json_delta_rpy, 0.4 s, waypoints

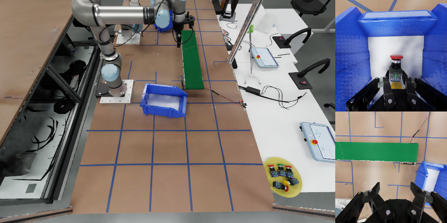R 490 -199 339, 4 3 -100, 5 -100 -3, 89. L 414 609 48, 0 0 -100, 48 -88 0, 39. Camera 408 -1133 1016, 1 49 -87, 100 -1 0

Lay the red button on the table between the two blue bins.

{"left": {"position": {"x": -0.3, "y": -17.1, "z": 101.3}, "rotation": {"roll": 0.0, "pitch": 0.0, "yaw": -0.1}, "grip": 0.00}}
